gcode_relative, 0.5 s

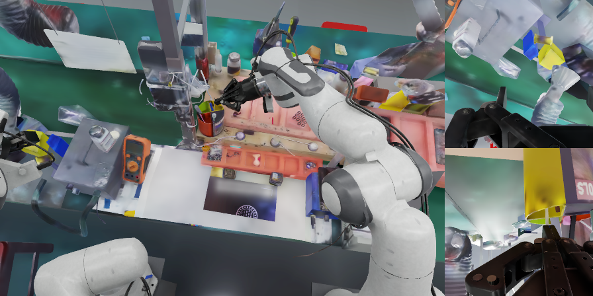R 602 145 204, -15 83 -54, -99 -16 3, 2. L 244 600 424, 38 26 -89, -57 82 0, 87. Camera -12 38 1136, 42 6 -90, 15 -99 0

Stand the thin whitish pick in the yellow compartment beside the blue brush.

T1 G91 G1 X-0.2 Y0.2 Z0.4 A-0.1 B0.2 C0.1 S0.0
T2 G91 G1 X0.0 Y0.0 Z0.0 A0.0 B0.0 C0.0 S87.2
